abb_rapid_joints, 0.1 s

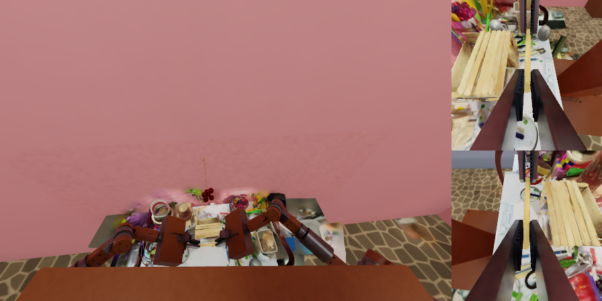R joints 123 -78 -138 -89 63 74 -49, 289 24 144, -7 67 -74, 100 10 0, 7. L joints -82 -67 133 -124 -40 63 39, 283 120 143, 6 -74 -67, -100 -9 1, 7. Torso joints 90. Base. Camera 55 1 871, 75 -1 -66, -1 -100 1
T_ROB_R: MoveAbsJ [123.2,-78.3,-138.1,-88.6,63.4,73.8,-48.6], vmax, fine, tool0;
T_ROB_R: g_MoveTo 7.0;
T_ROB_L: MoveAbsJ [-82.2,-66.7,133.2,-124.2,-40.4,63.5,39.0], vmax, fine, tool0;
T_ROB_L: g_MoveTo 7.1;
Set_torso [89.9];
Set_base [0.0,0.0,0.0];

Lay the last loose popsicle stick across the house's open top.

T_ROB_R: MoveAbsJ [124.3,-78.7,-137.5,-88.7,63.6,74.9,-48.0], vmax, fine, tool0;
T_ROB_R: g_MoveTo 2.9;
T_ROB_L: MoveAbsJ [-83.6,-66.6,133.0,-124.8,-41.1,64.7,38.1], vmax, fine, tool0;
T_ROB_L: g_MoveTo 2.3;
